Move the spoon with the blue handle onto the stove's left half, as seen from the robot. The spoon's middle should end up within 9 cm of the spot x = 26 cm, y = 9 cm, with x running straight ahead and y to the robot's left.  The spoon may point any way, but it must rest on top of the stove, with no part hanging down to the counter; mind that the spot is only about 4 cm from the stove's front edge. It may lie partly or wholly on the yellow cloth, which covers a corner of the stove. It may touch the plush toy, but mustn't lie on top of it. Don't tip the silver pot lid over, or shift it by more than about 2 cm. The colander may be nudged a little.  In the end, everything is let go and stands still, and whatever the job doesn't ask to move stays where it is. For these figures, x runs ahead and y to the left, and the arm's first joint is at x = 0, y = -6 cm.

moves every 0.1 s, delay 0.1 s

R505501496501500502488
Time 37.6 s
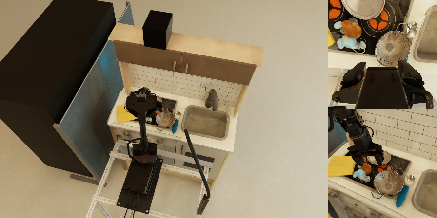C556 R492763424525597506403525502052

R512506491501501504488
R522509484502502506493
R529510479502502507500
R521507484501503504500
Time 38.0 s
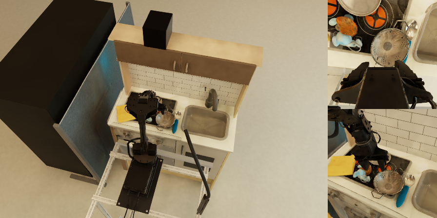C556 R497765420518598509402518502041

R521508485502503504500
R526512482502501506500
R529513478501504505500
R525514481502504505500
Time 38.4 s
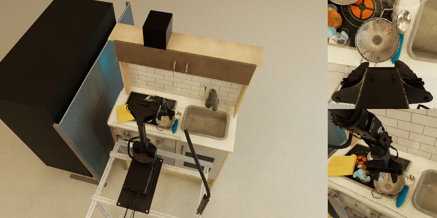C556 R506768415512599513401511503041

R520516484501503506500
R516515486500503505500
R510513489499503503500
R506513491500502503500
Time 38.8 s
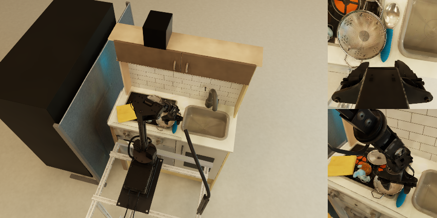C556 R514771411507598517400506506041

R504514493500501504500
R504514492499502503500
R503513493499501503500
R503511494
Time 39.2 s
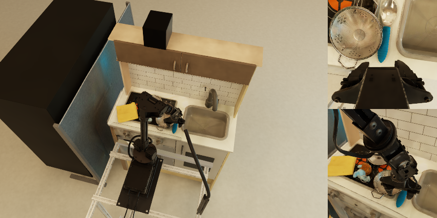C556 R516774410504598519400502507041

R502511495
R501511496
R500511496
R500508496
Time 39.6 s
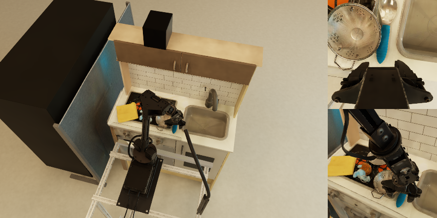C556 R516777410503598519400501508041

R500505495
R500504496
R500504496
R500504496
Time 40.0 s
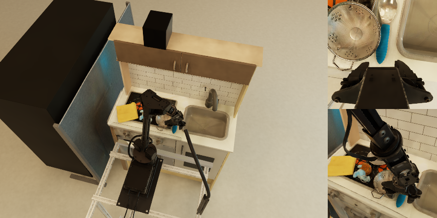C556 R517778409502598519400501508041

R500504497
R499503497
R499501498
hold
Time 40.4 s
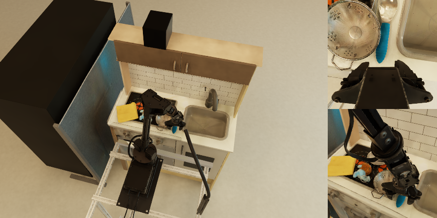C556 R517779409502598518400501508041

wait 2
R500501497
R499503494
R498502494
R498504496
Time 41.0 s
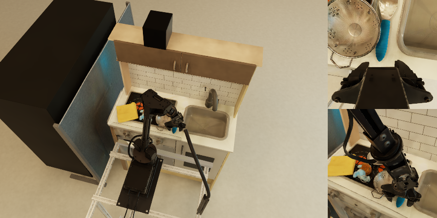C556 R516779407502598518400501508041

R499505497
R499505497
R499506498
R500506499
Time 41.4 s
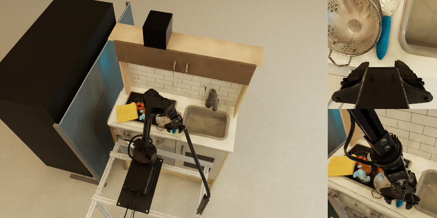C556 R516781406502598518400501508041

R500506499
R500506500
R500507501
R500506501
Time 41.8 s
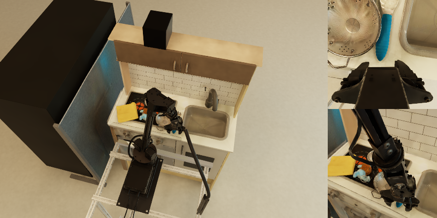C556 R516784406502598518400501508041

R500505503
R501506504
R501504504
R501504505
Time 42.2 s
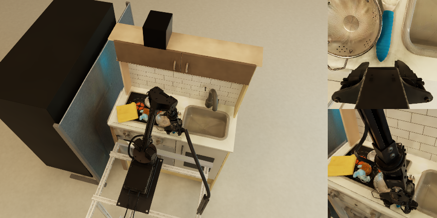C556 R516787405501599517400500508041

R503504508
R502503506
R502502507
R502503508
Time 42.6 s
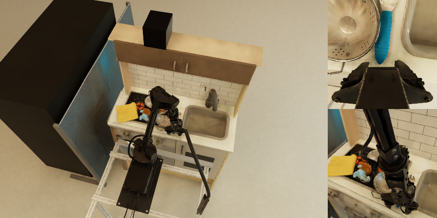C556 R516788406501599517400500509041

R501504508
R500505506
R501505505
R500500500500500500500
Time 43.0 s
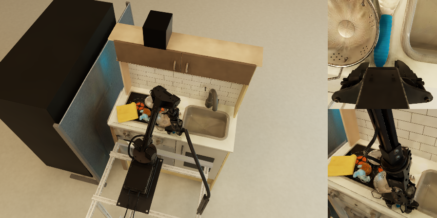C556 R517790408502598518400500509041

R500500500
hold
hold
R500500502
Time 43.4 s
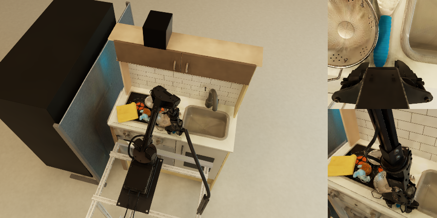C556 R517790408502598518400500510041

R500499501
hold
hold
hold
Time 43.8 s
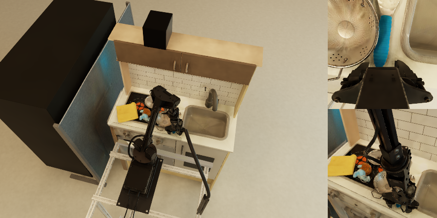C556 R517790408502598517400500509041

hold
R500499503
R501498505
R501499506501499500495
R501499507501499500495
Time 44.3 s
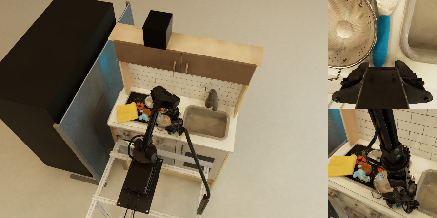C556 R517790408502599517400501509040

R500499505501500500461
R500499504501499500464
R501499503501500500478
R500498503501500500479
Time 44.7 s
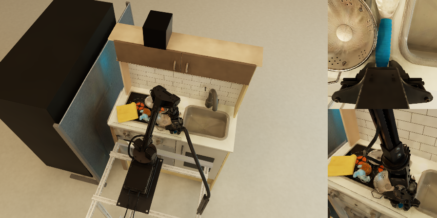C556 R517790409502599517400501509022

R500499503501500500479
R500499503
R502495501
R503492499500502500490
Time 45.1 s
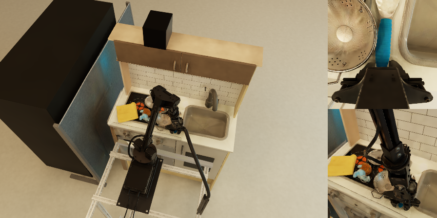C556 R517790409502599517400501509022

R506487498500506500490
R507483497501509500490
R508478499502512499490
R505476498501514499490
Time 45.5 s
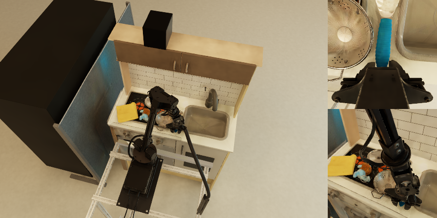C556 R518785408502599516402499517022

R502477500501513499490
R500478503501512499490
R498483502500508500490
R497487504501504499490
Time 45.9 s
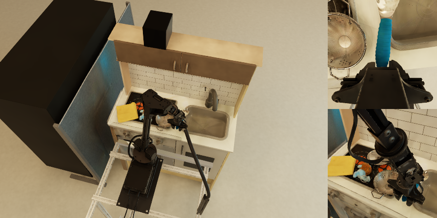C556 R519777408505599515407499536022

R498493502
R499497501
R500498499
R500498499
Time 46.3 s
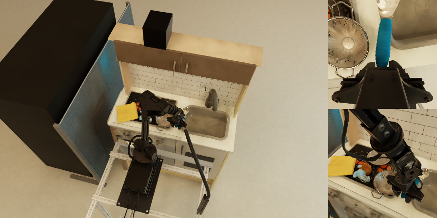C556 R519775409506599515408500539022

hold
hold
hold
hold
hold
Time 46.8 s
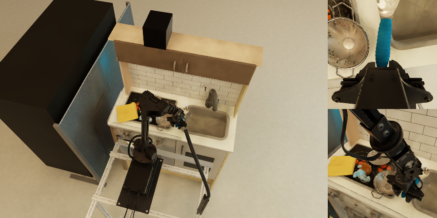C556 R519775409506599516408500539022

hold
R494499503
R488498505
R477497509
R469497511
R465498513
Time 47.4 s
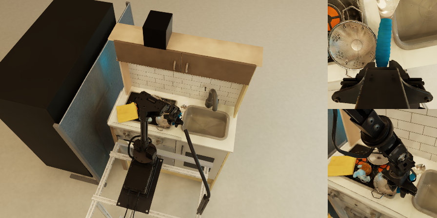C556 R513774412507598516409500541022

R464498514
R466499513
R466500513
R465500514
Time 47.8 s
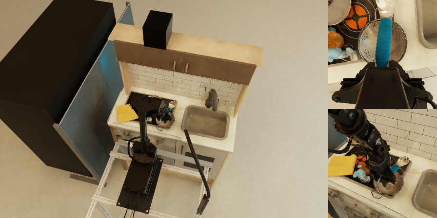C556 R500773417507598516409500541022

R464501514
R478500510
R478502509
R471503512
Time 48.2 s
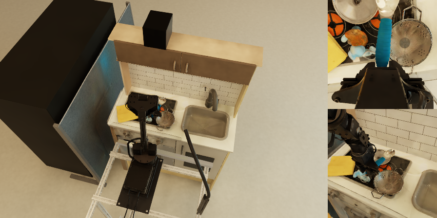C556 R488772422506598518408499540022

R464503515
R478502509
R478503509
R471504512
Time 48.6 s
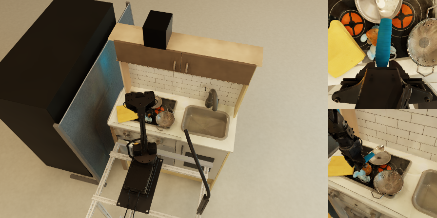C556 R478772426506598517408498540022

R465505514
R465507513
R465510514
R473509510
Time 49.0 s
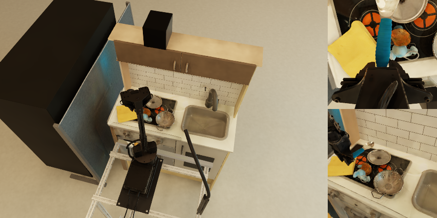C556 R465773431505598518408498540022

R478514508
R479520508
R483524506
R489523504
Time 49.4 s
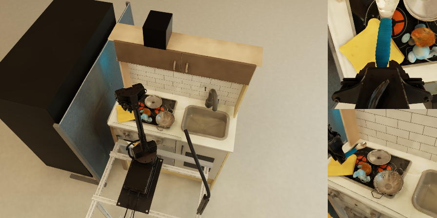C556 R457779435506598516408499540022

R494517502
R497513502
R497509501
R498505501
